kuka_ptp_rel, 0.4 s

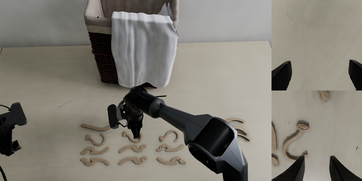R joints 47 121 -87 1 57 -50, 284 6 67, 3 4 -100, 99 10 4, 34. L joints 30 84 -48 1 58 88, 205 427 124, 2 2 -100, -84 -54 -2, 79. Camera -2 3 855, 48 -1 -88, 0 -100 1

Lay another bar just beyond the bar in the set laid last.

R: PTP_REL {A1 -6.71, A2 -5.71, A3 9.57, A4 0.52, A5 -3.15, A6 -6.68}
R: GRIP(34.5)
L: GRIP(80.2)
